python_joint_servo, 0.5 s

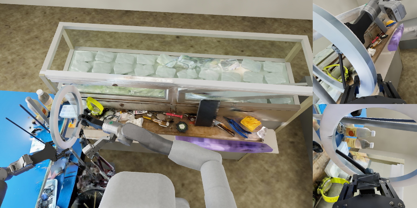R joints 57 -2 -76 -80 -40 6 26, 424 320 177, 35 87 -34, 7 34 94, 34. L joints 56 71 -22 -77 -78 -54 -75, 311 393 135, 54 -84 -3, -80 -50 -32, 36. Camera 16 -32 1115, 47 3 -88, 6 -100 0
right.servo_j([0.987, -0.033, -1.332, -1.390, -0.706, 0.110, 0.448])
right.gripper.move(0.034)
left.servo_j([0.977, 1.236, -0.377, -1.346, -1.355, -0.943, -1.307])
left.gripper.move(0.036)

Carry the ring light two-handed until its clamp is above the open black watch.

right.servo_j([1.017, 0.106, -1.346, -1.622, -0.653, 0.198, 0.495])
right.gripper.move(0.000)
left.servo_j([1.201, 1.079, -0.669, -1.601, -1.182, -0.846, -1.196])
left.gripper.move(0.000)
